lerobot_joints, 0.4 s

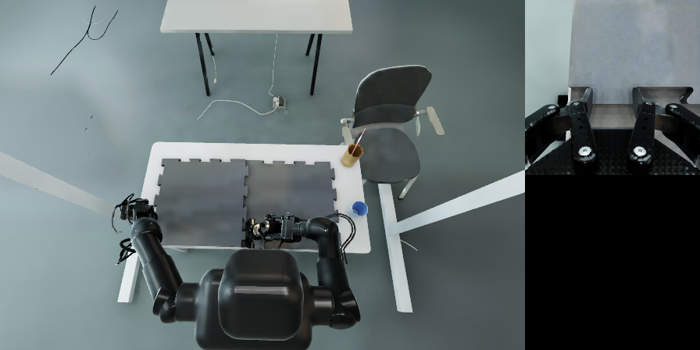R joints 67 5 -18 67 65 -23 -10, 257 83 37, -2 48 -87, 100 1 -1, 48. L joints -63 30 74 -29 -65 -16 31, 313 571 23, 1 24 -97, 100 0 1, 48. Camera 72 -31 1303, 38 3 -93, 3 -100 -1
{"right_j1.pos": 67.4, "right_j2.pos": 5.2, "right_j3.pos": -18.5, "right_j4.pos": 67.4, "right_j5.pos": 65.2, "right_j6.pos": -23.5, "right_j7.pos": -10.4, "right_grip.pos": 55, "left_j1.pos": -62.6, "left_j2.pos": 30.0, "left_j3.pos": 74.2, "left_j4.pos": -29.4, "left_j5.pos": -64.9, "left_j6.pos": -16.3, "left_j7.pos": 31.0, "left_grip.pos": 54}

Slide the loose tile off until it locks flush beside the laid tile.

{"right_j1.pos": 65.5, "right_j2.pos": 5.4, "right_j3.pos": -17.0, "right_j4.pos": 66.0, "right_j5.pos": 62.8, "right_j6.pos": -23.2, "right_j7.pos": -10.4, "right_grip.pos": 86, "left_j1.pos": -62.7, "left_j2.pos": 29.9, "left_j3.pos": 74.6, "left_j4.pos": -30.1, "left_j5.pos": -64.7, "left_j6.pos": -14.9, "left_j7.pos": 30.9, "left_grip.pos": 87}
